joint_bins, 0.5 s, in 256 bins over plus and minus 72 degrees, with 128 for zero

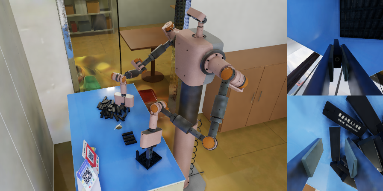R joints 148 -95 -130 -57 32 106 -13, 492 -103 43, 0 0 -100, 77 -64 0, 33. L joints -123 -60 150 -110 -24 108 10, 491 401 101, 22 28 -94, -89 -35 -31, 10. Camera 825 1243 1141, -28 -78 -56, -94 34 0

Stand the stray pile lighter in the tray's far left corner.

128 128 128 128 128 128 128 104 133 125 123 129 133 129 132 0
